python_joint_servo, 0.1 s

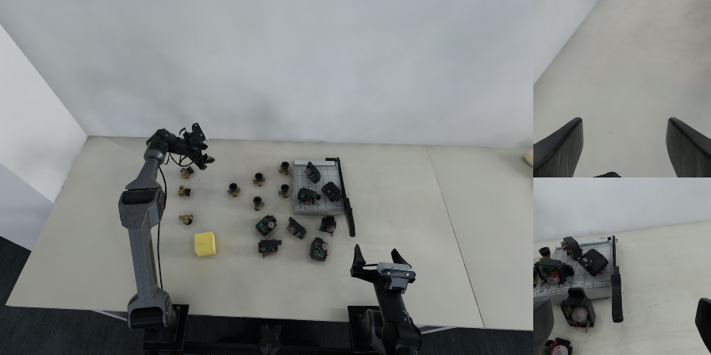R joints -4 1 1 14 19 -6, 179 -293 150, 96 0 -28, -4 -99 -13, 99. L joints 6 138 -117 -40 57 87, 565 247 68, 39 -48 -79, -86 -51 -11, 58. Camera -94 -2 937, 54 2 -84, 4 -100 0
right.servo_j([-0.075, 0.023, 0.016, 0.242, 0.336, -0.110])
right.gripper.move(0.099)
left.servo_j([0.103, 2.412, -2.034, -0.703, 0.998, 1.516])
left.gripper.move(0.058)

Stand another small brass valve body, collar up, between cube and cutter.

left.servo_j([0.174, 2.376, -2.009, -0.628, 1.060, 1.523])
